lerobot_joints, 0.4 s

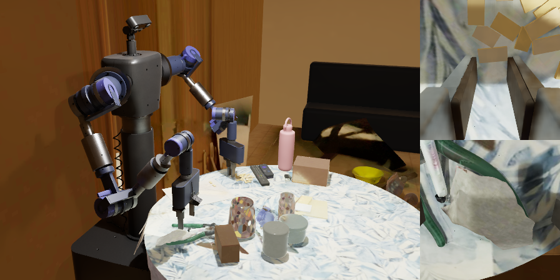R joints 118 -68 -67 -105 14 140 -3, 410 -480 98, -1 1 -100, -2 -100 -1, 90. L joints 44 85 -32 -90 -43 107 -136, 397 116 17, 0 0 -100, 83 -56 0, 21. Camera 934 -1678 878, -32 88 -34, 94 34 0
{"right_j1.pos": 117.8, "right_j2.pos": -68.3, "right_j3.pos": -67.0, "right_j4.pos": -105.0, "right_j5.pos": 13.7, "right_j6.pos": 139.5, "right_j7.pos": -3.5, "right_grip.pos": 100, "left_j1.pos": 43.9, "left_j2.pos": 84.7, "left_j3.pos": -31.5, "left_j4.pos": -89.7, "left_j5.pos": -43.4, "left_j6.pos": 106.8, "left_j7.pos": -135.6, "left_grip.pos": 23}

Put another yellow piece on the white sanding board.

{"right_j1.pos": 117.8, "right_j2.pos": -68.3, "right_j3.pos": -67.0, "right_j4.pos": -105.0, "right_j5.pos": 13.7, "right_j6.pos": 139.5, "right_j7.pos": -3.5, "right_grip.pos": 100, "left_j1.pos": 43.0, "left_j2.pos": 84.8, "left_j3.pos": -32.4, "left_j4.pos": -90.8, "left_j5.pos": -44.3, "left_j6.pos": 108.6, "left_j7.pos": -136.1, "left_grip.pos": 17}
